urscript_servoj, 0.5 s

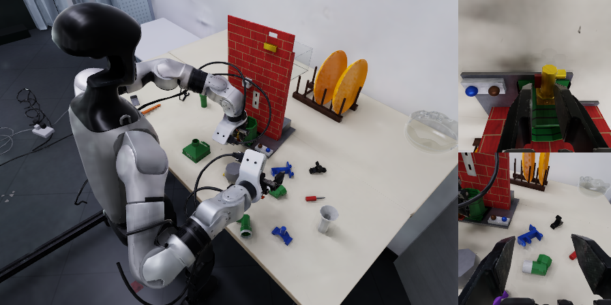R joints 25 -44 -20 -38 40 21 8, 269 -223 121, 94 23 -25, 27 -95 14, 60. L joints -101 8 -103 49 3 -23 -62, 340 -20 41, 23 6 -97, -23 97 1, 20. Camera -118 -534 683, 44 54 -72, 77 -64 0
servoj([0.4344, -0.7745, -0.3537, -0.6699, 0.6909, 0.3626, 0.1408]) # right
rq_move(76) # right
servoj([-1.7658, 0.1412, -1.7965, 0.8541, 0.0470, -0.3936, -1.0848]) # left
rq_move(194) # left

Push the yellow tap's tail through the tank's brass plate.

servoj([-1.7591, 0.1197, -1.8029, 0.9276, 0.0530, -0.4402, -1.0755]) # left
rq_move(255) # left
